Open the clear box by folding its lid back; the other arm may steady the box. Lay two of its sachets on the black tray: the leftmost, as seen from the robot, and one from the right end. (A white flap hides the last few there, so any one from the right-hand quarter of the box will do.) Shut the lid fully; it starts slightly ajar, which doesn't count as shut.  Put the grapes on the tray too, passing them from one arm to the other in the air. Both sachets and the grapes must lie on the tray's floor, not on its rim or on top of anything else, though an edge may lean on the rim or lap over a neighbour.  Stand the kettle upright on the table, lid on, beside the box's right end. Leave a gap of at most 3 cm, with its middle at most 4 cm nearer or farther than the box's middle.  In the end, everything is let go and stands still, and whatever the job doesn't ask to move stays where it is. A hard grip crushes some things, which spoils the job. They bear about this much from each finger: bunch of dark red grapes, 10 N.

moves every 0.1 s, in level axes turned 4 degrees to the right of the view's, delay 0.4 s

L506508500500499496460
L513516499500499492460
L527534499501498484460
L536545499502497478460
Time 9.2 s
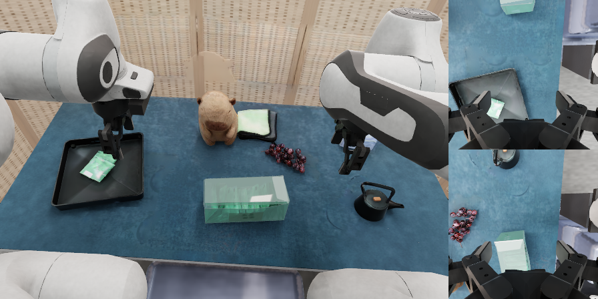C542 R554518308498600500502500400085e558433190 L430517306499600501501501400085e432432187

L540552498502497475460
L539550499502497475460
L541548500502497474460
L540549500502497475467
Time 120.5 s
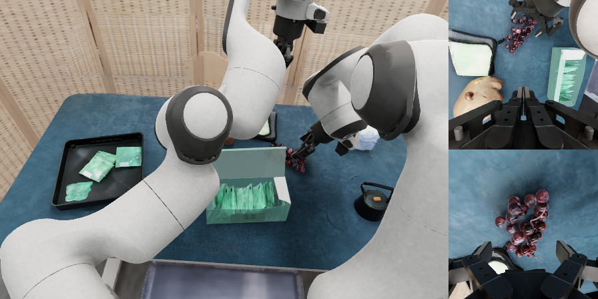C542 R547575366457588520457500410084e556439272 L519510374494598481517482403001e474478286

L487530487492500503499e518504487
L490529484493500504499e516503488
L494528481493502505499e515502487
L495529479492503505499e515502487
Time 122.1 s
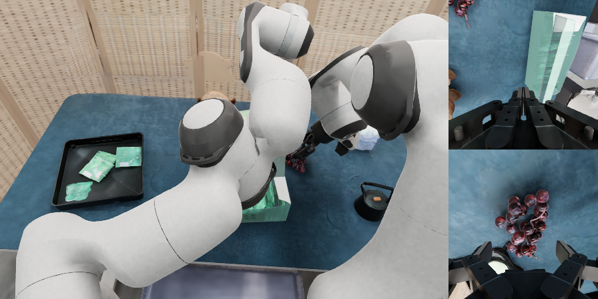C542 R547575366457588520457500410084e556439272 L507542354475585453520457412001e491483274

hold
hold
hold
hold
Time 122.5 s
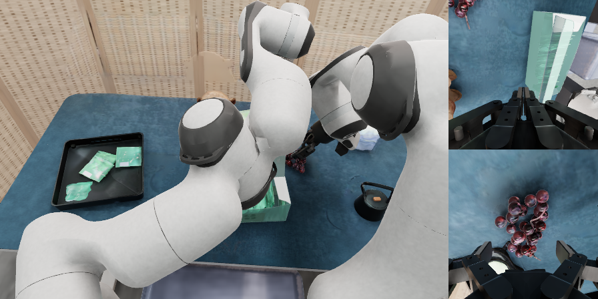C542 R547575366457588520457500410084e556439272 L507542355475585453520457412001e490483274

hold
Le492488503
Le484476505
Le476469508
L499500502e472474512
L501500504e469476514
L503491506503500500499e465474514
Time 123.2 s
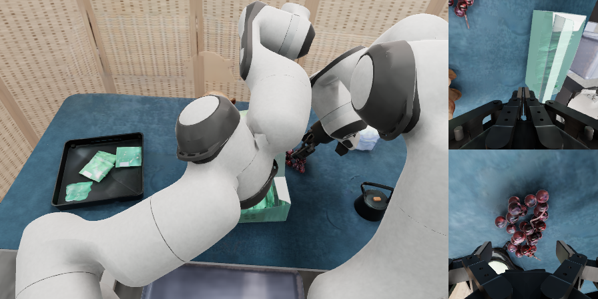C542 R547575366457588520457500410084e556439272 L507542354475585454520458412001e488480274

L500482508504500500499e460473515
L499483510505500500499e458478517
L502488508505501500499
L507486505505502500499
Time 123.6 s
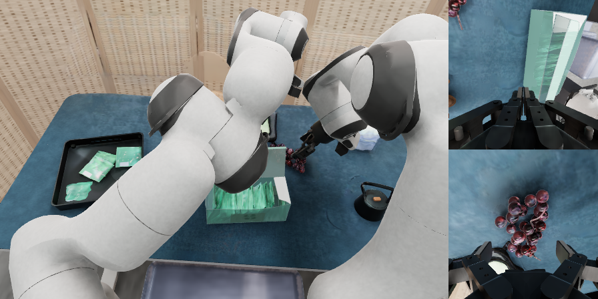C542 R547575366457588520457500410084e556439272 L507546352474582450520453414001e480473279

L507484503505501500499
L502488503503500499499
L502496500
L513501495500503498499
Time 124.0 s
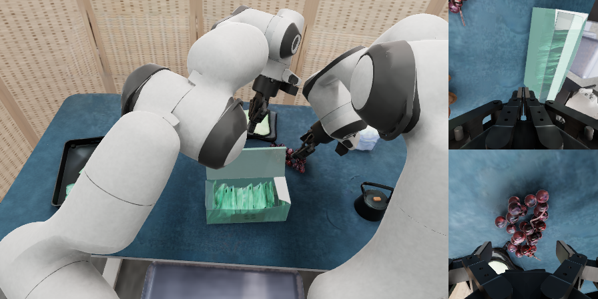C542 R547575366457588520457500410084e556439272 L507545354474583451520455413001e471468283

L522500490500504498499
L517499491499503498499
L506499496
L503500498
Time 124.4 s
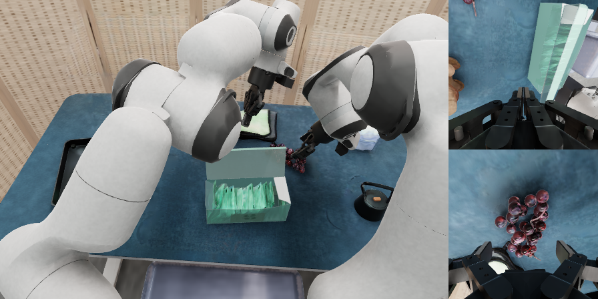C542 R547575366457588520457500410084e556439272 L503542357475585453523458412001e469466283

L505500498
L505500498
hold
hold
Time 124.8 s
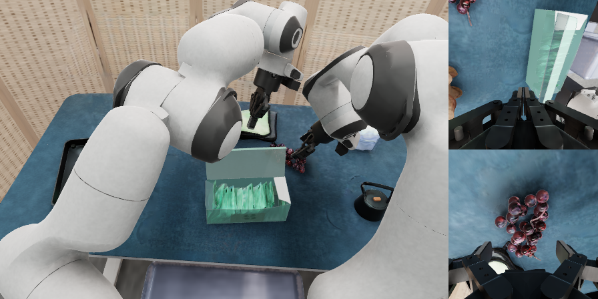C542 R547575366457588520457500410084e556439272 L506542355475585453520457412001e469466283

hold
hold
hold
hold
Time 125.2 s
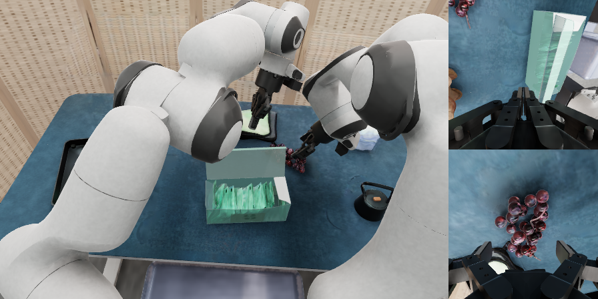C542 R547575366457588520457500410084e556439272 L507542355475585453520457412001e469466283

hold
L498503495506500497499
L496507491513501494499
L492509484518501491499
L491508482515501492499
L491513484517500490499
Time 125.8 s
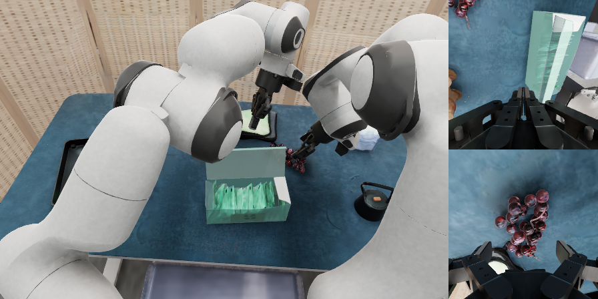C542 R547575366457588520457500410084e556439272 L507543355476586455519459411001e468461279

L494511489514500493499
L494510482517501491499
L494508481519501490499
L496504476514500493499
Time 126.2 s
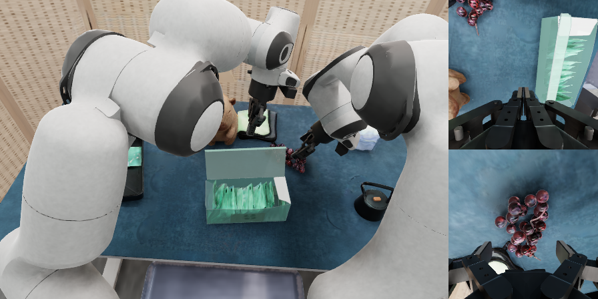C542 R547575366457588520457500410084e556439272 L505546350487596477515479403001e460443264

L496499471504500499499
L504492478
L504493477
L501497473
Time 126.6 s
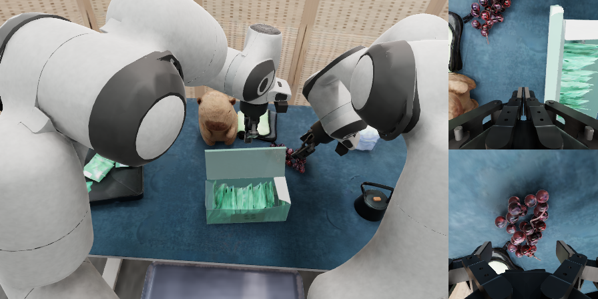C542 R547575366457588520457500410084e556439272 L503549342500600500513500401001e452433252

L501498473
L503502474
L502504475
L502508474
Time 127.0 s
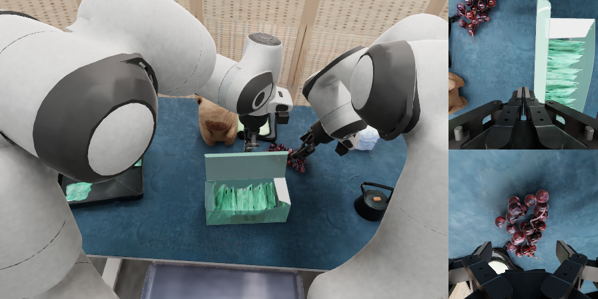C542 R547575366457588520457500410084e556439272 L504546333499600499513499401001e448429244

L502510473
L503516471
L503522471
L502527476
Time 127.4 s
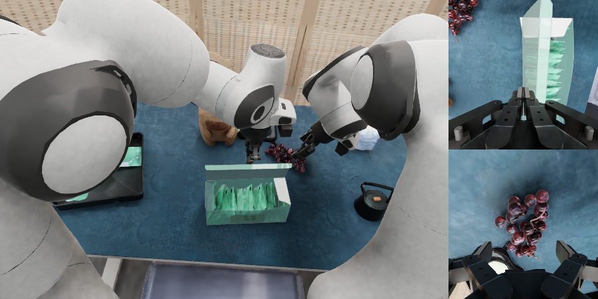C542 R547575366457588520457500410084e556439272 L506548322499600499513499401001e445427239

L501528483
L500523492
L500519495
L501512498
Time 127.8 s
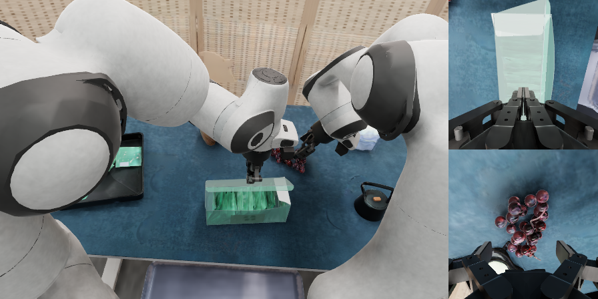C542 R547575366457588520457500410084e556439272 L507556311499600499513499401001e445427238

L501509498
L501505499
L500502498
hold
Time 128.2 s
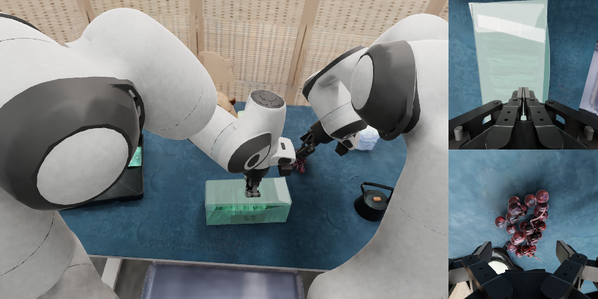C542 R547575366457588520457500410084e556439272 L507564309499600500513500401001e448428240

hold
hold
hold
hold
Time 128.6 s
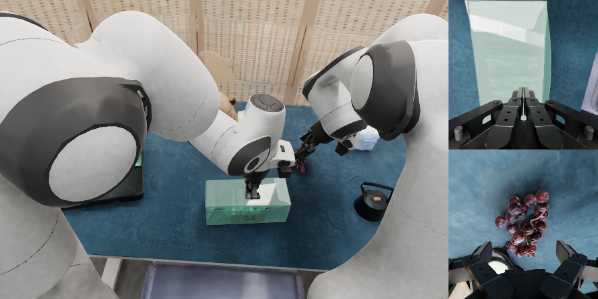C542 R547575366457588520457500410084e556439272 L507565309499600500513500401001e449428241

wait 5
R497507502 L500489500
R494513504 L500478500
R490522507 L509470513499504491540
R489524509 L517471525499508483540
R489523508 L521485535498511478540
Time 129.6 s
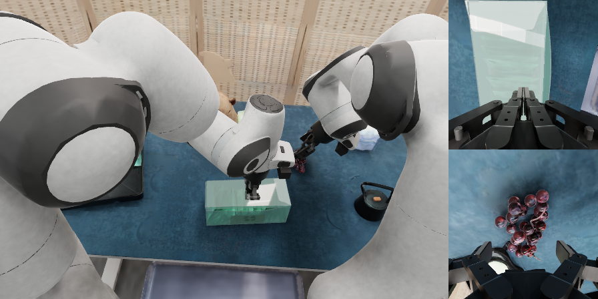C542 R547575366457588520457500410084e556440274 L507565308499600500513500401001e447428240

R494513505 L516495526499508484540
R494512504 L520498527499508483540
R496506503 L516496522500508485540
R495510504 L520494531499509480532
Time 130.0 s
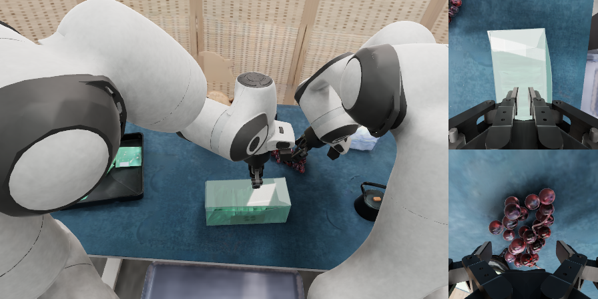C542 R542585368458588520457499410084e555444279 L512553316519598498502497400023e445427238

R497509504 L524494535499512476523
R498506503 L523495532499510479514
R499503501 L513497522499506487500
L507497507500503495500
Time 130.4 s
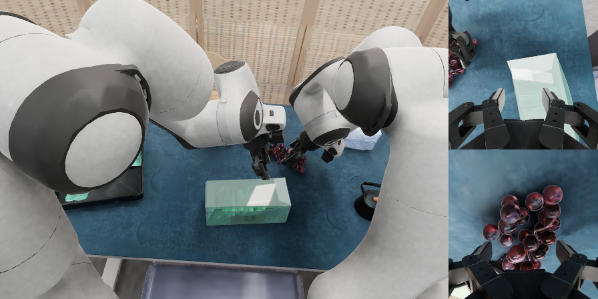C542 R541588369458588520457500410084e554447282 L519553325540591493490497401059e449430245

L504496503
L500500502
L500500502
L500499503
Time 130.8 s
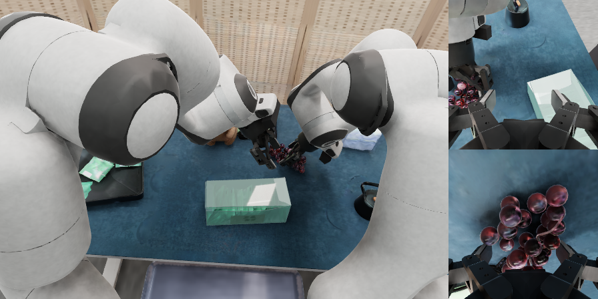C542 R540590369458588520457500410084e554448283 L526551334558580487480499402073e452433253

L499499503
L500499502
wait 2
R500500500500501500491
R500499500500501500491
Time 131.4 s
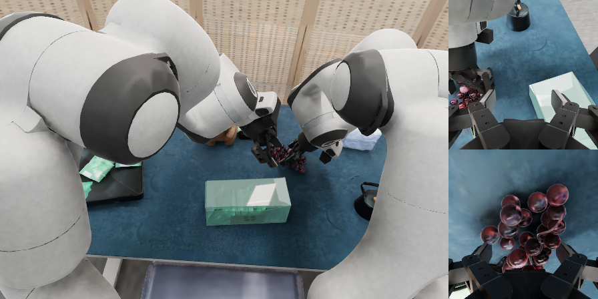C542 R540590369458588520457500410084e554448283 L526551335558580487479499402073e452433253

R500499500500500500494
hold
hold
hold
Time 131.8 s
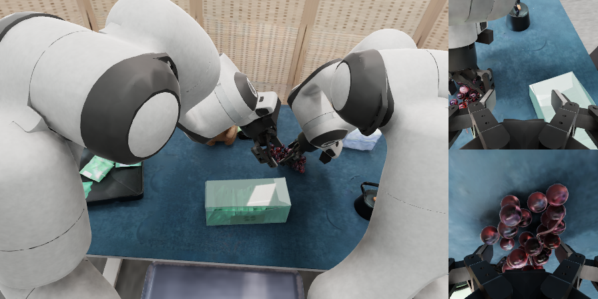C542 R540590370457588520457500410075e554448283 L526551335558580487479499402073e452433254

R500496500
R500492500
R500490500
R500491499
R501496499
hold
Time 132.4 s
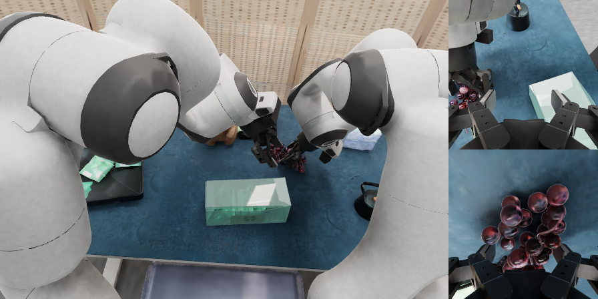C542 R540589370458588520457500410076e554448283 L526551335558580487479499402073e452433254

hold
hold
hold
hold
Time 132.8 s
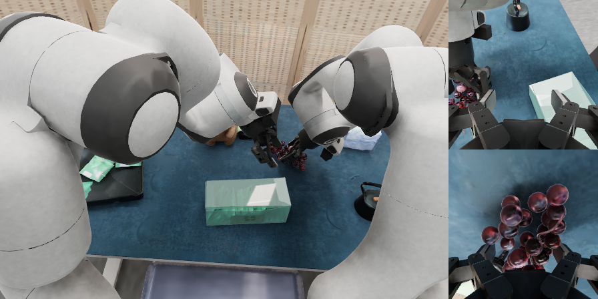C542 R540586370457588520457500410076e554446281 L526551335558580487479499402073e452433254

hold
R501491499
R501482497
R511477481500496500500
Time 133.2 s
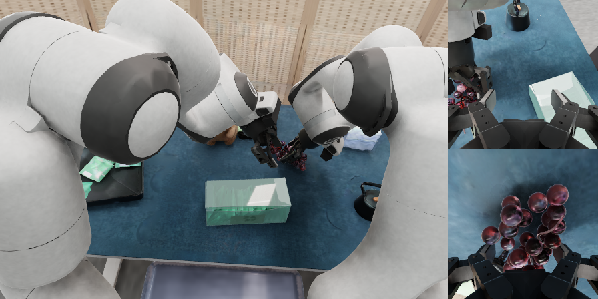C542 R540586370457588520457500410076e554445280 L526551335558580487479499402073e452433254

R520481466500491500500
R528485457499489501500 L508504507
R527484460500489501500 L516507514
R522486464500490501500 L527513523
R520488466500491500500 L533515527
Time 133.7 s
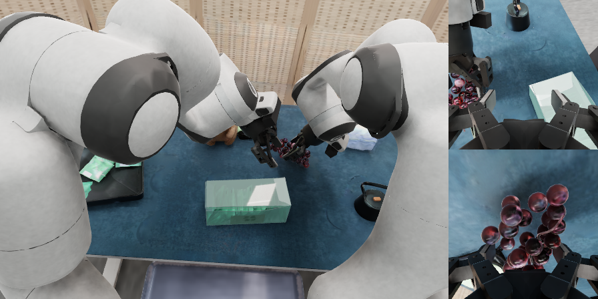C542 R544579363457588517463500407076e555440274 L526551335558580487479499402073e453434255

R514492477500494500500 L526511522
R510494486500497500500 L517507515
R502498495 L505501505
L501499502
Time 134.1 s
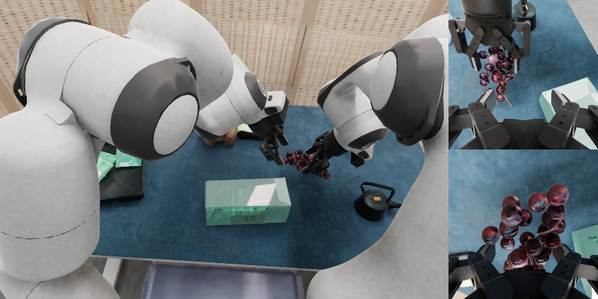C542 R554573347453588510477499403076e559434264 L535556342558580487479499402073e458439260

hold
hold
hold
hold
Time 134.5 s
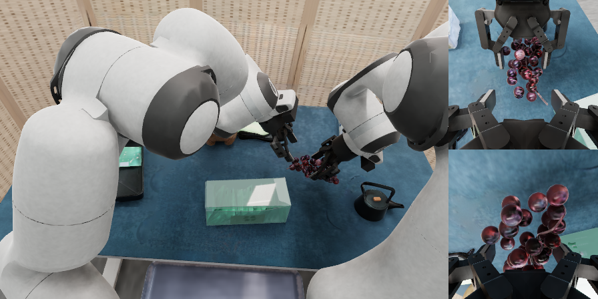C542 R556572343453588509480499402076e560432260 L540557346558580487479499402073e462443265

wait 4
L505506498
L511513496
L517522495
L520525497
L519523498
L517521499
L513515499
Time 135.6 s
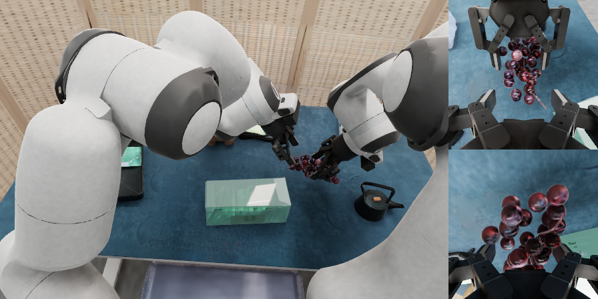C542 R556571343453588509480499402076e560432260 L543562344558580486479498402073e464445266

L510512500
L505505501
L502502501
hold
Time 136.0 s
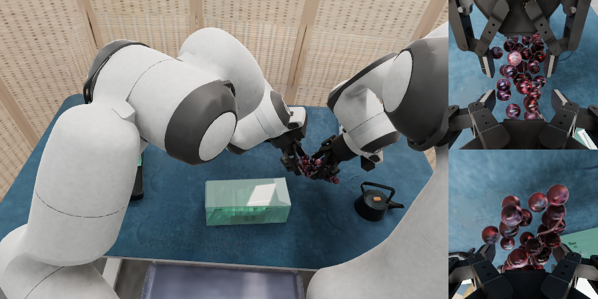C542 R556571343453588509480499402076e560432260 L550571343558580486479498402073e468450269

hold
L500500501500500500490
L500500500500500500490
L500500500500500500493
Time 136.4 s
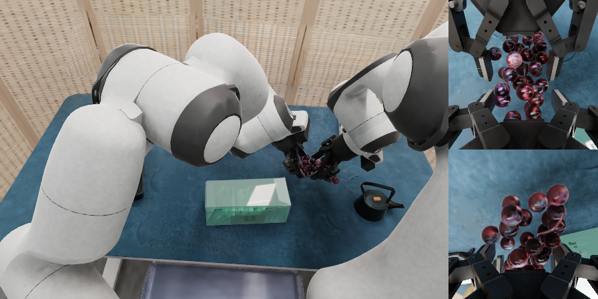C542 R556571343453588509480499402076e560432260 L551572343558580487479499402073e469451270

hold
hold
hold
R500500500500500501509
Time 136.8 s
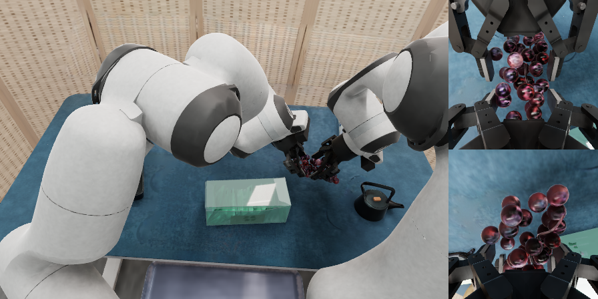C542 R556571343453588509480499402076e560432260 L551572343558580487479499402063e469451270

R500499500500500501509
R500499500500500500506
R500500500
hold
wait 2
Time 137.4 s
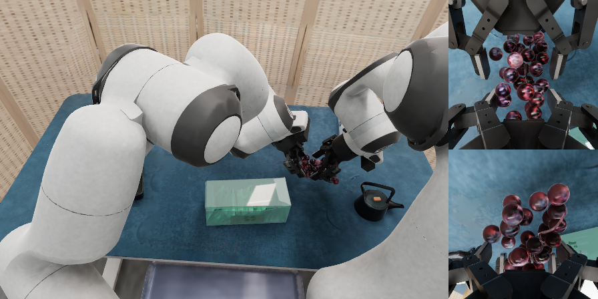C542 R556571343452587509480499402085e561432260 L551572343558580487479499402063e469451270

R504491499 L500498500
R507481499 L500496500
R514459497 L497486500
R518445495 L494477499
R529440490499500499460 L479464497
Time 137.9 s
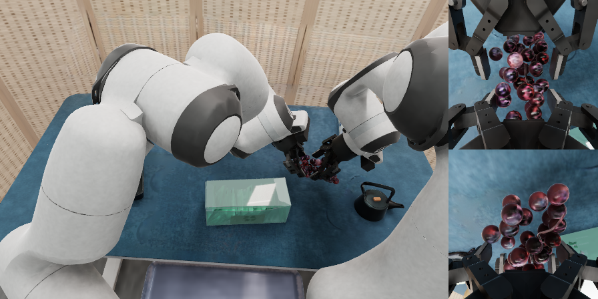C542 R557571343453588509480499402085e561431257 L551572343558580487479499402063e469451269

R535446487498499498460 L466459495499499501500
R547474481497500489460 L448473492499497501500
R554495477495501480467 L439490489500495501500
R554511473495501477477 L435504488500495501500
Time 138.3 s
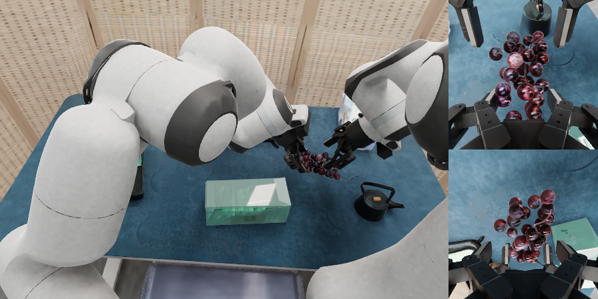C542 R565550342454588510479500402081e562427246 L549563343559580487479499402063e465446266

R553511474496500479486 L438500489500495500500
R550510477497500482500 L439497491500495500500
R543509480497501484500 L438499489500496500500
R526505488498501490500 L439500489500496500500
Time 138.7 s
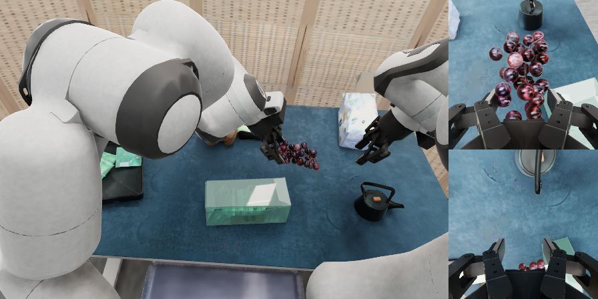C542 R586544333476597505479499402042e563425234 L525557340558581490486498401063e454436258

R516503493499500494500 L439499489500495500500
R506501497 L438498489500495500500
R502501499 L439499488500496500500
L439499490500496500500
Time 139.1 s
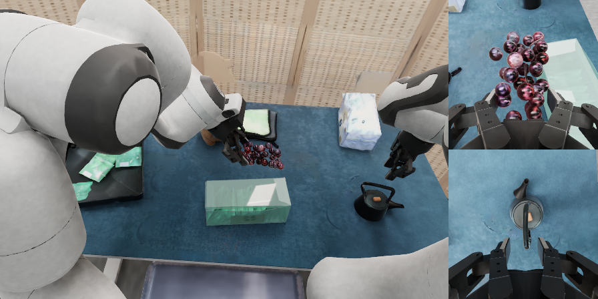C542 R604548325498600501478500402037e563425232 L499556337559580495493498400063e444431251

L438499490500496500500
L439499489500496500500
L439499489500496500500
L440499490500496501500
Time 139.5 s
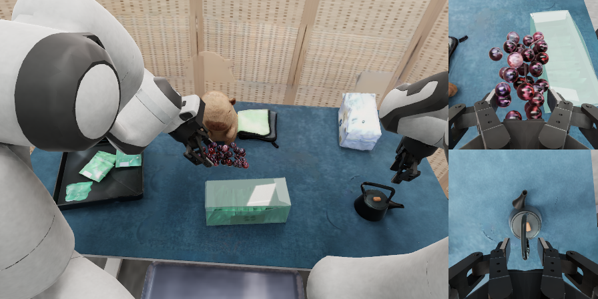C542 R606548324500600501478500402037e563425232 L472556334559580500502499400063e435428245

L439499490499496501500
L439499490499496500500
L439499490500496500500
L439500491500495500500
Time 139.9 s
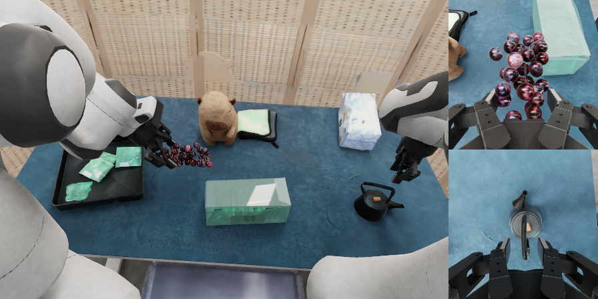C542 R606548324500600501478500402037e563425232 L446556330559581505509499400063e428427241

L440501491499496500500
L441509491499496500500
L441515492499495500500
L459535494500497500500
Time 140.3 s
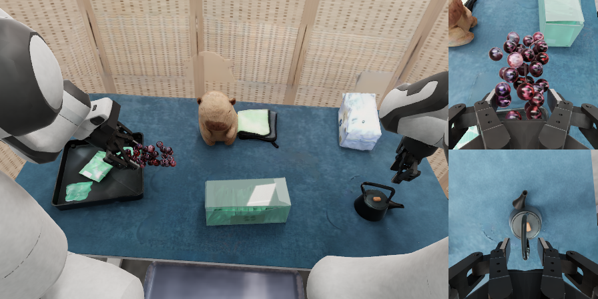C542 R606548324500600501478501402037e563425232 L419555327558581510517500401063e424427241

L475549497
L493552501
L498544503
L500525503
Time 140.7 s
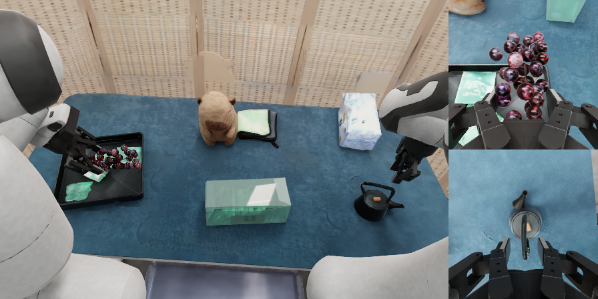C542 R606548324500600501478501402037e563425232 L395562323558581514524500403063e421431251

L499519499
L499514499
L500513500
L500508501
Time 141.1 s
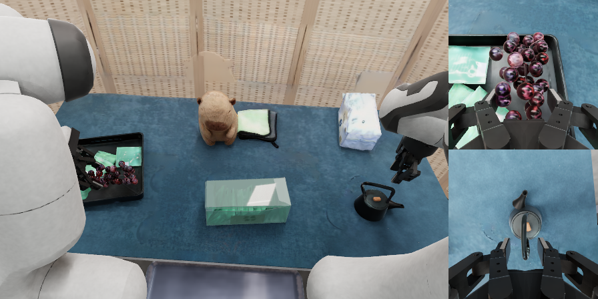C542 R606548324500600501478501402037e563425232 L394580323558581513523499403063e420439267

L500503500
hold
hold
hold
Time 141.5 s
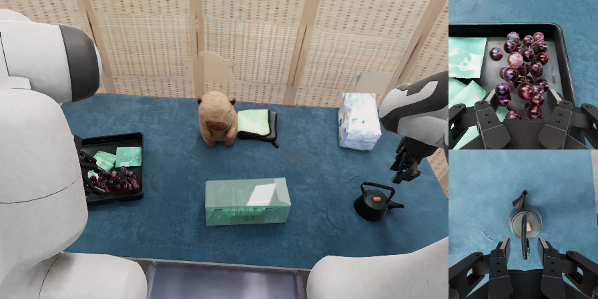C542 R606548324500600501478501402037e563425232 L394585323558581513523499403063e419441270

hold
R499511499 L500499499500500500506
R499522498500501500500 L500499500500500500506
R500533499 L497488499499500500506
R501535501 L495478498
R501527501 L488454497
R500520501 L485440495
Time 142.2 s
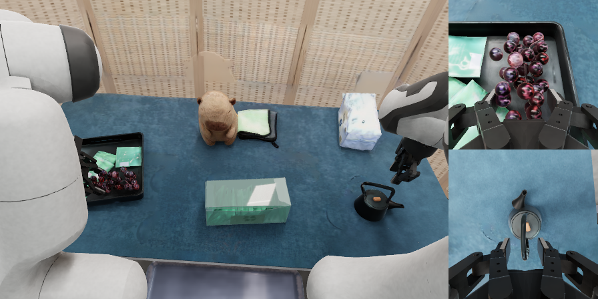C542 R605552324499600500478500402037e564425235 L394585323558581513523500403068e419441269

R499508501500500500462 L485438495
R499502501500500500462 L488447495
R500499501500501500466 L493468497
R500499500500501500476 L496480499
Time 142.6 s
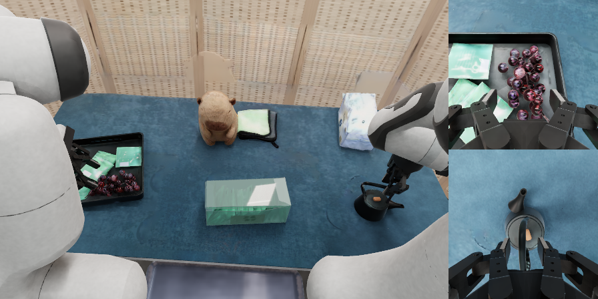C542 R606564324500600500477500403037e566426242 L389568322557581513523499403069e419435260

R500500499500500500486 L499494499
R500500500500500500494
R500500500500500500494
R500500500500500500494
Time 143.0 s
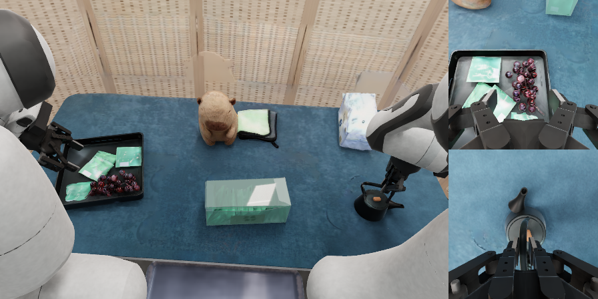C542 R605564324499600500477500403006e566427243 L385552321558581513523499403069e418429246

hold
hold
hold
hold
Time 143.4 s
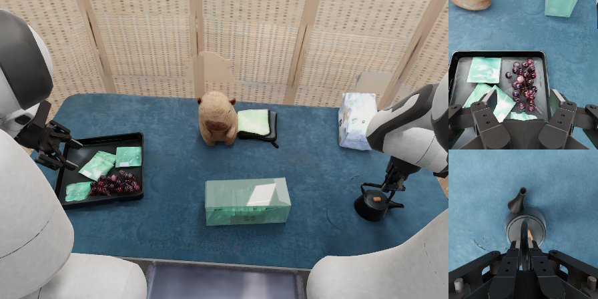C542 R605564324499600500477500403006e566427243 L385552321558581513523499403069e418429246

R500490500
R499479500
R479475499
R459479498
R443492496500501499494
R445497496
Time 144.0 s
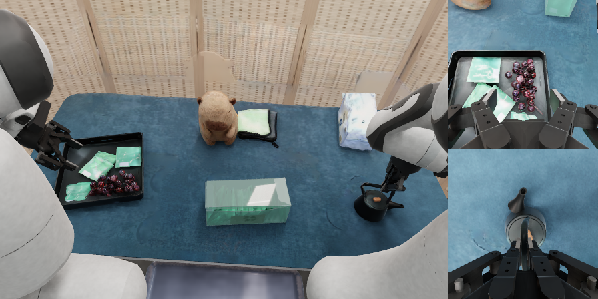C542 R605562324499600500477500403006e565426240 L385552321558581513523499403069e418429246

R449498497
R448497497
R446497498501501500494
R446497498
